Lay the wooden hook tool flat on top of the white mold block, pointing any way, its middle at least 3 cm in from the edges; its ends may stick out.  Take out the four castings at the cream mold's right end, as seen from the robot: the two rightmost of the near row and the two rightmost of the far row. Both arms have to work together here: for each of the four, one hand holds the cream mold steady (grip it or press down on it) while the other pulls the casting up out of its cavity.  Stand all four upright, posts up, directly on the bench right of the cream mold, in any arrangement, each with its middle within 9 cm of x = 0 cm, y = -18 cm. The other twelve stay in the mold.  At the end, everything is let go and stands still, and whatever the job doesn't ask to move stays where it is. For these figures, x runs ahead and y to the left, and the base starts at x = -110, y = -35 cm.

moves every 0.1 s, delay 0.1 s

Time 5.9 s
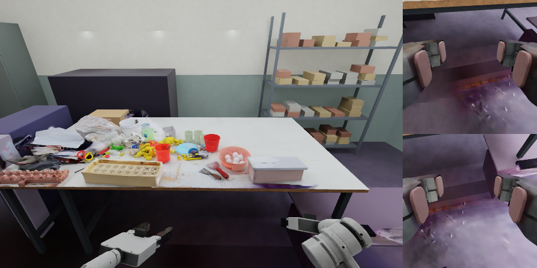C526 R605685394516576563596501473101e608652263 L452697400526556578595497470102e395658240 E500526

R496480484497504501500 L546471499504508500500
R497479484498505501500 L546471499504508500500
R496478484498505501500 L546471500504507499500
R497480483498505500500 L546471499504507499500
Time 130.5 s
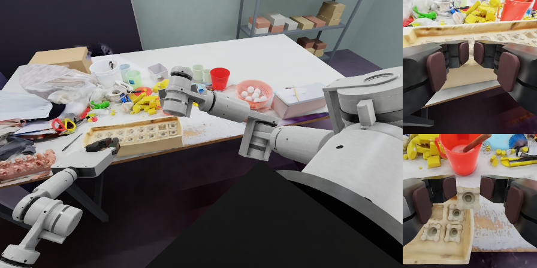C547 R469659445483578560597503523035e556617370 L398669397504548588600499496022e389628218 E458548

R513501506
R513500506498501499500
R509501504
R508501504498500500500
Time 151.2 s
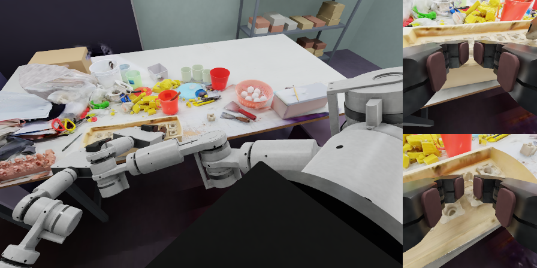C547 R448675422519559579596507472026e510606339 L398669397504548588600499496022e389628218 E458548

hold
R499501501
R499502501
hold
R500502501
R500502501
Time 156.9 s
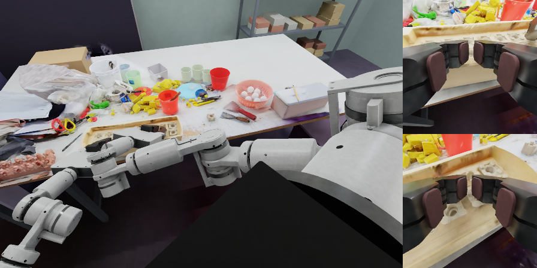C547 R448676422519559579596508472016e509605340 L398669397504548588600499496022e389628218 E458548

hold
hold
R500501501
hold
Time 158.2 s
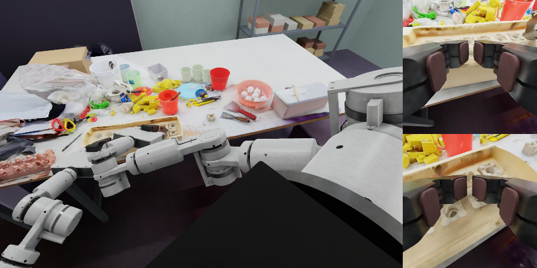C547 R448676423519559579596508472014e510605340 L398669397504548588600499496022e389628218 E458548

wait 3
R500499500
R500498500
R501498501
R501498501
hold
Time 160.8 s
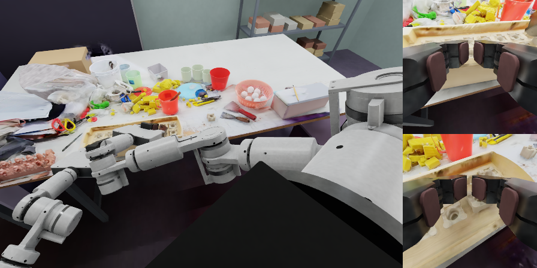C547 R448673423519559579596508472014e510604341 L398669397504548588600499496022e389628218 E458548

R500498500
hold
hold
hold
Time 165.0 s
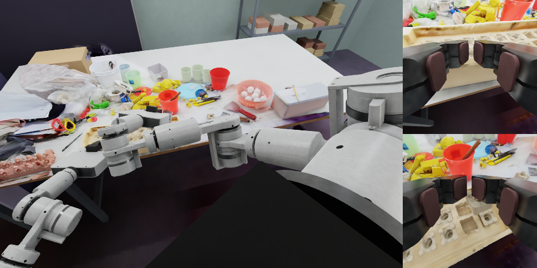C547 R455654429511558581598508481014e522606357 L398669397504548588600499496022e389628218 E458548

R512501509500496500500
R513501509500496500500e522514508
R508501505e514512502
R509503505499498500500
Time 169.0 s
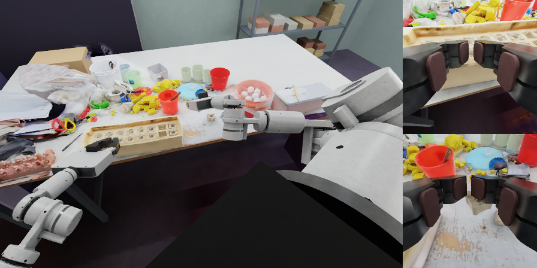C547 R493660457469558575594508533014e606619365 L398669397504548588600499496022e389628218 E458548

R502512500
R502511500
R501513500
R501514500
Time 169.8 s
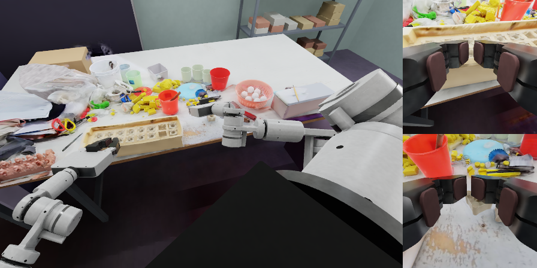C547 R493670457469558575594508533014e607624359 L398669397504548588600499496022e389628218 E458548

R500509499
R500508500
R501507500
R501505500e498506493
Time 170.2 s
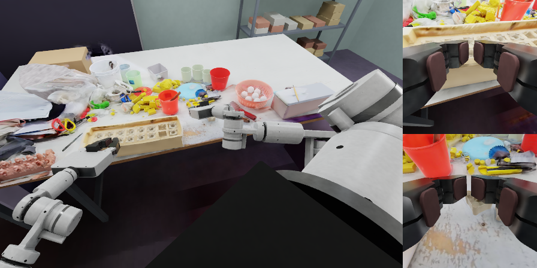C547 R494673457469558575594508533014e608625358 L398669397504548588600499496022e389628218 E458548

R500504500e497507493
R500505499
R500505499
R500505500
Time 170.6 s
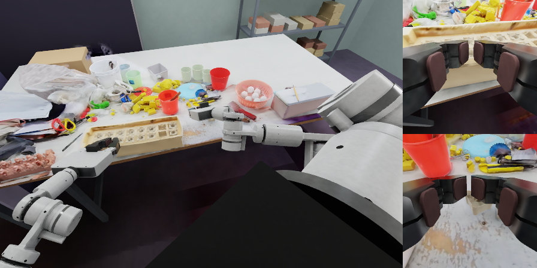C547 R494675457469558575594508533014e607626356 L398669397504548588600499496022e389628218 E458548

R500504500
R500504500
R500504500
R500503500e498506494
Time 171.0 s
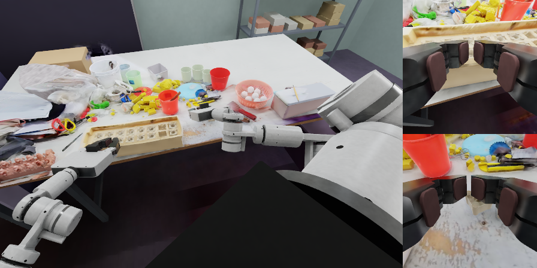C547 R494676457469558575594508533014e607627355 L398669397504548588600499496022e389628218 E458548

R501503500e498506493
R500504499
R500504499
R500503500
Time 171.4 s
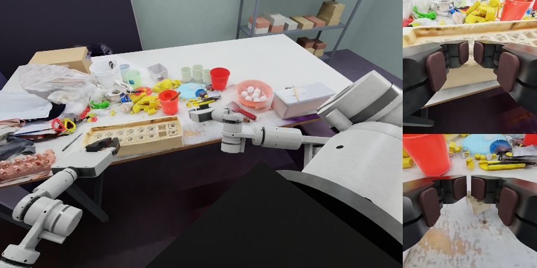C547 R494677457469558575594508533014e607628353 L398669397504548588600499496022e389628218 E458548

R500503500
R500503500
R500504499
R500504499
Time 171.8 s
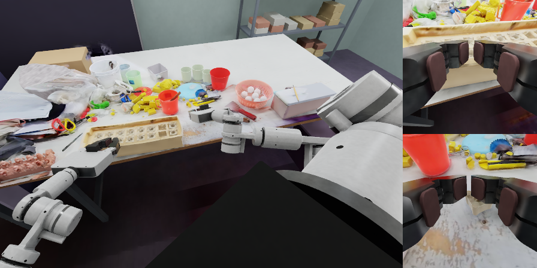C547 R494678457469558575594508533014e607628353 L398669397504548588600499496022e389628218 E458548

R500503500
Re498504495
Re498504495
hold
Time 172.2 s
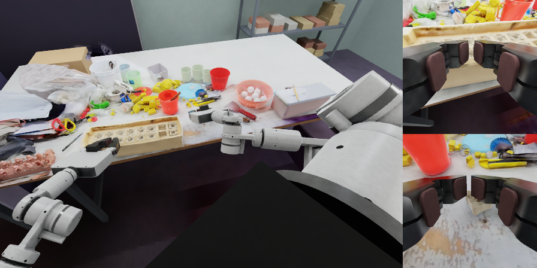C547 R494679457469558575594508533014e607629352 L398669397504548588600499496022e389628218 E458548

hold
hold
R500502500
R500503500
R501503500
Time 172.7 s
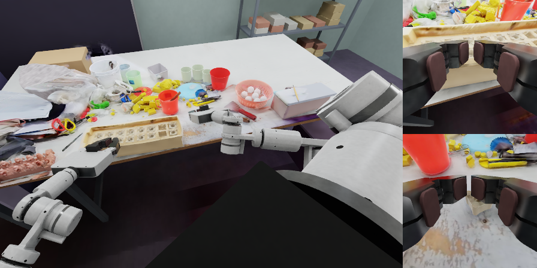C547 R494679457469558575594508533014e607629352 L398669397504548588600499496022e389628218 E458548

R500503500
R500503500
R500503500
R500504500
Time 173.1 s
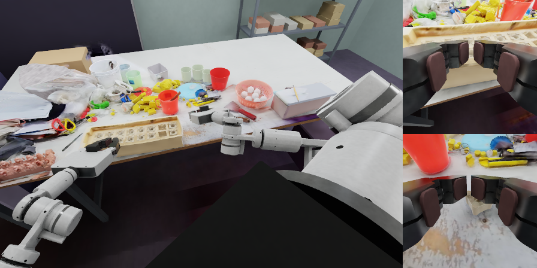C547 R494680457469558575594508533014e607630351 L398669397504548588600499496022e389628218 E458548

R500503500
R500503500e498505494
R500503500e498505494
R500503499
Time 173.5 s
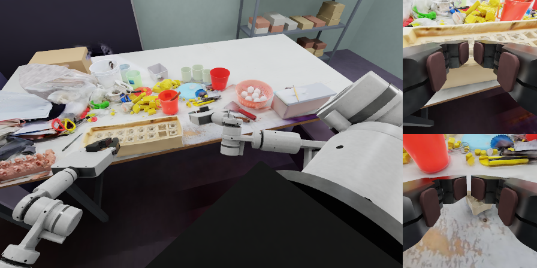C547 R494681457469558575594508533014e606631350 L398669397504548588600499496022e389628218 E458548

R500502500
R500502500
hold
hold
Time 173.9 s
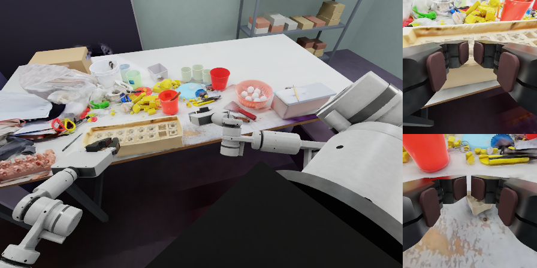C547 R494682457469558575594508533014e606631350 L398669397504548588600499496022e389628218 E458548

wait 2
R500502500
R500502500
R500502500500500500505
R500502500500500500505
R500501500500500500505
R500501500500500500506
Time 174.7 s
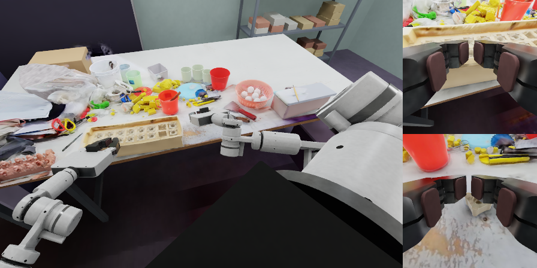C547 R494682457469558575594508533022e606631349 L398669397504548588600499496022e389628218 E458548

hold
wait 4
R500500500
R500498499
R501497499
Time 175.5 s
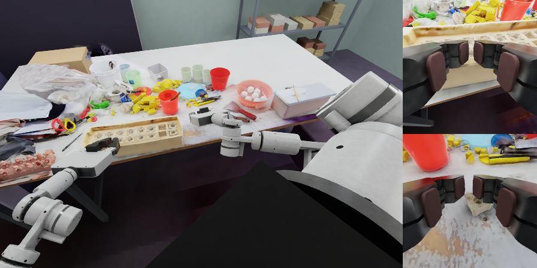C547 R494682457469558575594508533023e606631349 L398669397504548588600499496022e389628218 E458548

R500493499
R501489499
R500487499e497503498
R500486499e496504497
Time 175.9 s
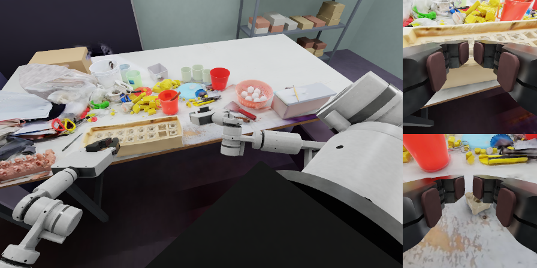C547 R494680456469559575594507533023e606631349 L398669397504548588600499496022e389628218 E458548

R500486498
R500489499
R500494500
hold
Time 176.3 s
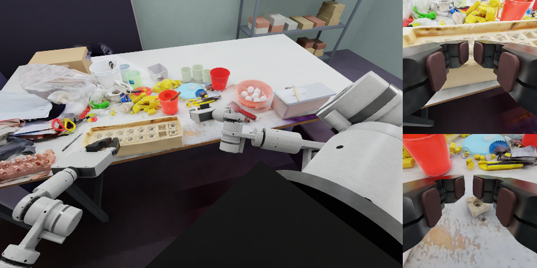C547 R494675455469559575594508533023e605631349 L398669397504548588600499496022e389628218 E458548

hold
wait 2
R498484497499507498506
R496467494497514497506
R482463489496515498500
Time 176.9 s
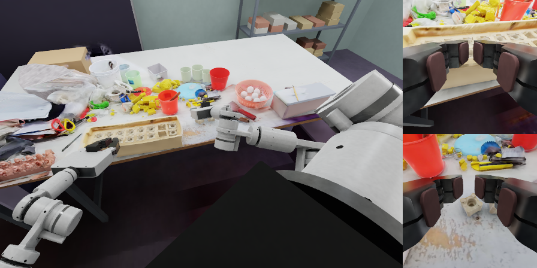C547 R497671455478561576597505524029e596632351 L398669397504548588600499496022e389628218 E458548

R480468487497516498500e410499506
R469478476499514500500e416498493
R460488466500513501500
R457496462500512501500
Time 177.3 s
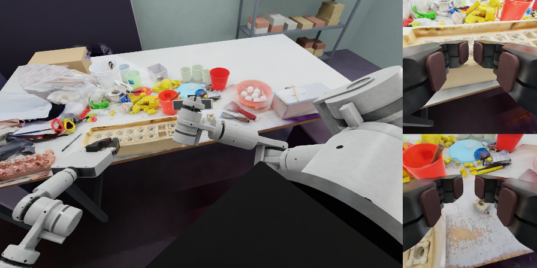C547 R486660445500564577600503498029e557631351 L398669397504548588600499496022e389628218 E458548

R457501462500512500500
R459502462501512500500
R459501462501511500500
R466509469500510499500
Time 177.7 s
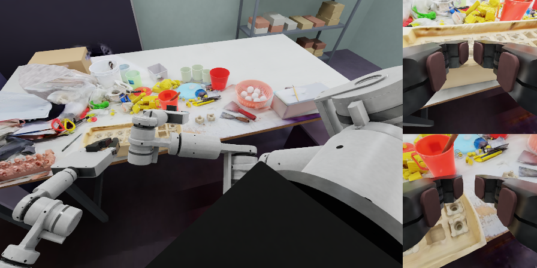C547 R471661432512563577598504481029e533626343 L398669397504548588600499496022e389628218 E458548

R471515475500508500500
R484520487500504500500e484489493
R496523498e500498504
R501517504
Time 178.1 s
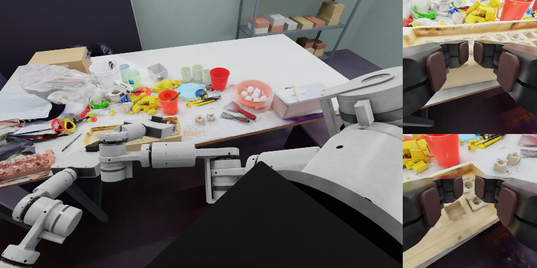C547 R461668424519563575596504472029e519619336 L398669397504548588600499496022e389628218 E458548

R502514503
R501510502
R501507501e503498509
R501503501e502497509
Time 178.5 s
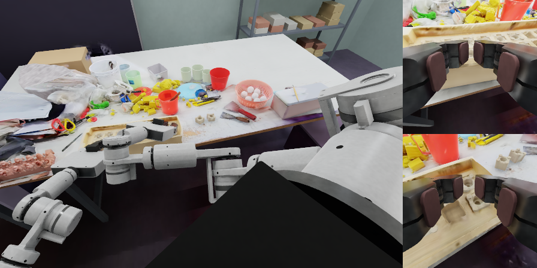C547 R461673424520563575596504472029e520620337 L398669397504548588600499496022e389628218 E458548

R502500502
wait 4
R499500501
R499501502
R499501502
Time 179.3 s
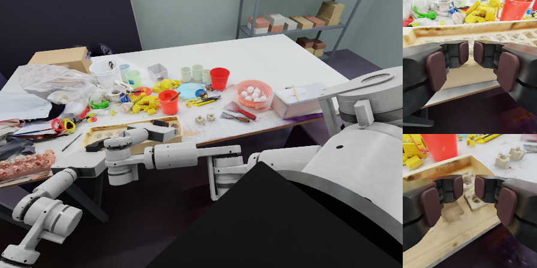C547 R462674425520563575596504472029e521619339 L398669397504548588600499496022e389628218 E458548

R499501501 L500500499
R500502501e501496510 L500501499
R500502501e502495512
R500500503
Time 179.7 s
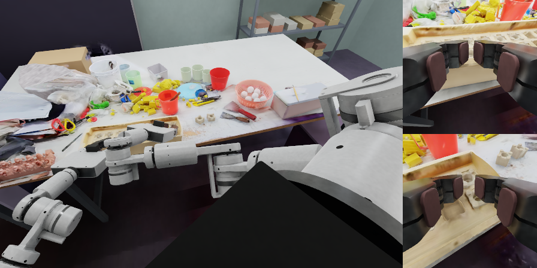C547 R461675425520563575596504472029e521618340 L398669397504547588600499496022e389628218 E458548

R500501501
R501502500
R500502500 Le505503499
R500502500e501496507 Le505503499
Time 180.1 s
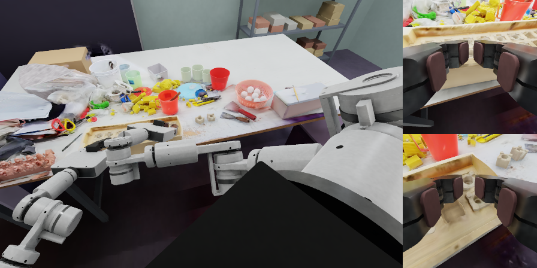C547 R461674426520563575596504472029e521617342 L398669397504547588600500496022e389628218 E458548

R500502500e501496509
R500500502
hold
hold
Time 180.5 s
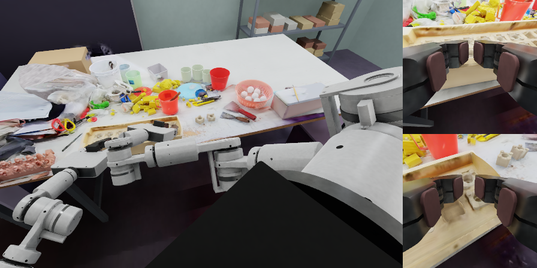C547 R461675425520563575596504472029e521617344 L398669397504547588600499496022e390628218 E458548

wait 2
R500501500500500500495
R500502500500500500495
hold
R500501500
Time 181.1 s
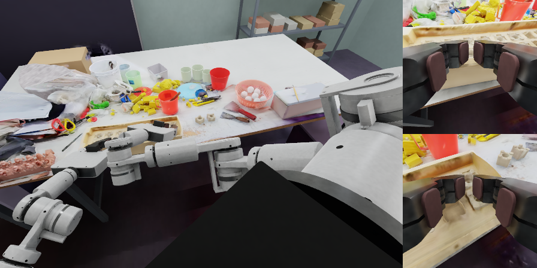C547 R461675425520563575596504472024e521616344 L398669397504547588600499496022e390628218 E458548

R500501501
R500501501e500496508
Re500496507
hold
hold
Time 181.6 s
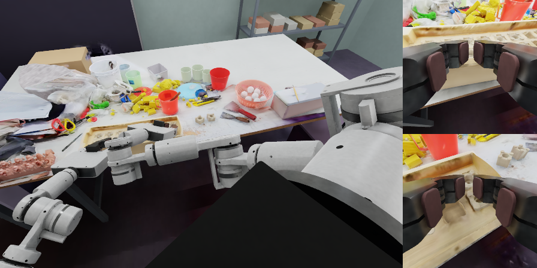C547 R461675426520562576596505471024e521615346 L398669397504547588600499496022e390628218 E458548

hold
hold
hold
hold
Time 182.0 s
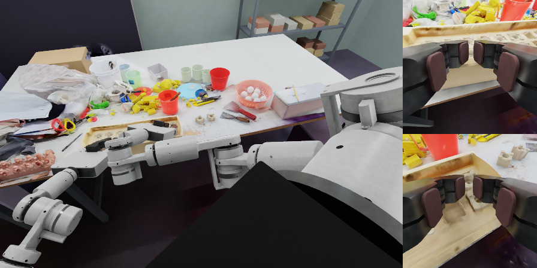C547 R461675426520563575596504472024e521615345 L398669397504547588600499496022e390628218 E458548

hold
hold
R500501500500500500495
R500501500500500500495
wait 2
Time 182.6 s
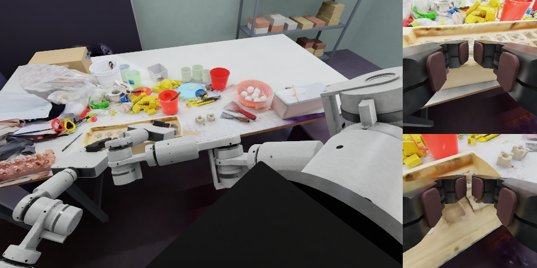C547 R461676426520563575596504472018e521615346 L398669397504547588600499496022e390628218 E458548

R500501500
R500501500
R500501500e501496507
Re501496507
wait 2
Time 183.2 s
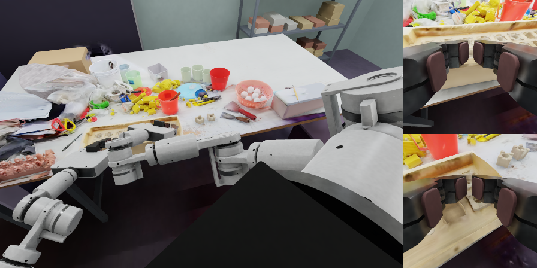C547 R461676426520563575596504471019e521614347 L398669397504547588600499496022e390628218 E458548

hold
hold
hold
hold
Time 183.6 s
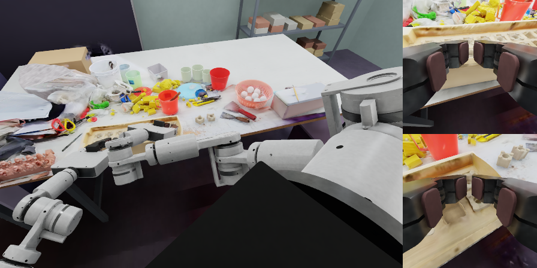C547 R461676426520563575596504471019e521614347 L398669397504547588600499496022e390628218 E458548

hold
R500501499
R500501499
R499500498
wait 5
R500501500500500500495
R500501500500500500495
R500501500500500500506
hold
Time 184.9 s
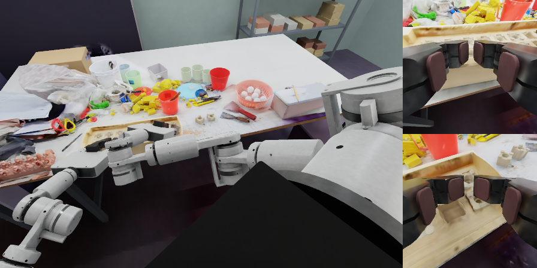C547 R461676426520563575596504471012e521614347 L398669397504547588600499496022e390628218 E458548

hold
hold
hold
hold
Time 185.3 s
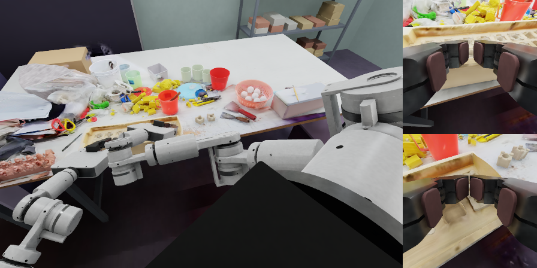C547 R461675426520563576596504471013e521614347 L398669397504547588600499496022e390628218 E458548

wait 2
R500499499500500500508
R500497499500500500508
R500495498500500500510
R499494498500500500507
R499496499
